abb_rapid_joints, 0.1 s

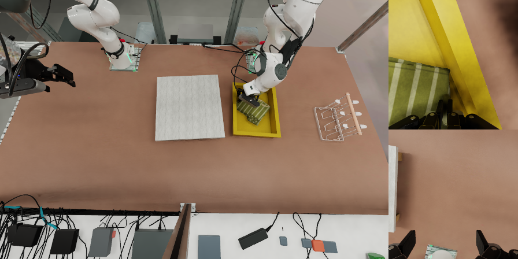R joints 14 2 -6 -89 -1 82 -7, 520 -464 458, -14 -3 -99, 23 -97 -1, 88. L joints -11 5 -16 -157 -38 156 33, 321 326 41, -12 -25 -96, -42 -87 28, 10. Camera 839 25 936, -32 0 -95, -1 100 0
T_ROB_R: MoveAbsJ [13.5,1.6,-5.9,-88.9,-0.8,82.1,-6.9], vmax, fine, tool0;
T_ROB_R: g_MoveTo 88.1;
T_ROB_L: MoveAbsJ [-11.2,5.0,-15.9,-157.0,-37.9,156.0,32.8], vmax, fine, tool0;
T_ROB_L: g_MoveTo 10.3;

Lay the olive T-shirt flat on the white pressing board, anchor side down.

T_ROB_L: MoveAbsJ [-11.2,4.4,-15.8,-157.2,-37.4,155.7,32.5], vmax, fine, tool0;
T_ROB_L: g_MoveTo 0.2;
